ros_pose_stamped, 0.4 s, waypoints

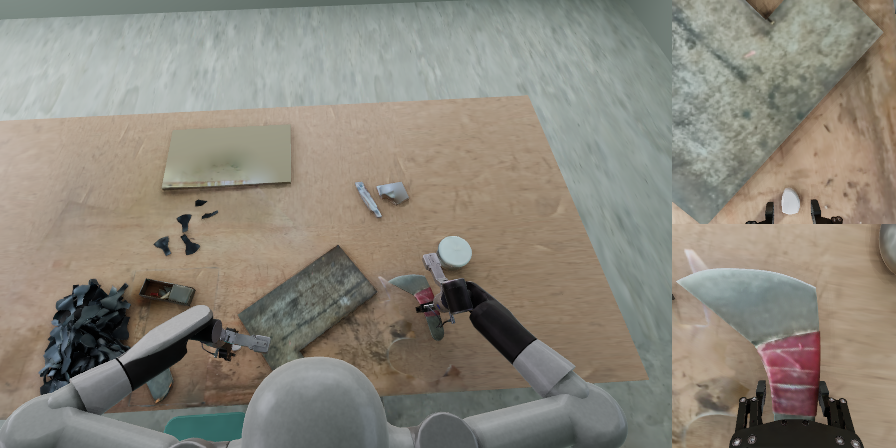R 361 -354 58, 16 2 -99, 13 -99 0, 56. L 290 277 31, -1 -6 -100, -98 22 0, 41. Camera 80 -37 1216, 46 -3 -89, -7 -100 0
right_pose: {position: {x: 0.3612, y: -0.3538, z: 0.0576}, orientation: {x: -0.995, y: -0.064, z: -0.081, w: 0.007}}
right_gripper: {position: 0.0565}
left_pose: {position: {x: 0.2896, y: 0.2771, z: 0.0309}, orientation: {x: 0.626, y: -0.779, z: 0.021, w: 0.026}}
left_gripper: {position: 0.0411}

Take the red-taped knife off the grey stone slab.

right_pose: {position: {x: 0.3419, y: -0.4014, z: 0.0554}, orientation: {x: -0.996, y: 0.051, z: -0.077, w: -0.003}}
right_gripper: {position: 0.0160}
left_gripper: {position: 0.0425}
